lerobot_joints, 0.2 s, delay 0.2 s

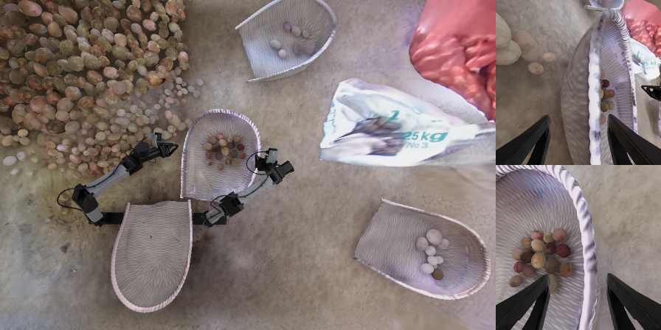R joints -56 126 112 -70 -49 -46, 355 -612 152, 67 36 -65, 5 -89 -45, 61. L joints -43 120 91 -2 13 -46, 415 -123 167, 46 -73 -50, -28 -66 70, 61. Camera 161 -542 1433, 12 0 -99, 0 -100 0
{"right_j1.pos": -56.3, "right_j2.pos": 126.4, "right_j3.pos": 112.1, "right_j4.pos": -69.7, "right_j5.pos": -49.4, "right_j6.pos": -45.6, "right_grip.pos": 62, "left_j1.pos": -42.6, "left_j2.pos": 120.1, "left_j3.pos": 90.8, "left_j4.pos": -1.8, "left_j5.pos": 13.2, "left_j6.pos": -45.9, "left_grip.pos": 62}

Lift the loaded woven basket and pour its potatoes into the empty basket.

{"right_j1.pos": -58.9, "right_j2.pos": 129.1, "right_j3.pos": 113.1, "right_j4.pos": -72.0, "right_j5.pos": -51.7, "right_j6.pos": -47.6, "right_grip.pos": 62, "left_j1.pos": -43.3, "left_j2.pos": 124.0, "left_j3.pos": 93.6, "left_j4.pos": 2.9, "left_j5.pos": 14.5, "left_j6.pos": -47.2, "left_grip.pos": 62}
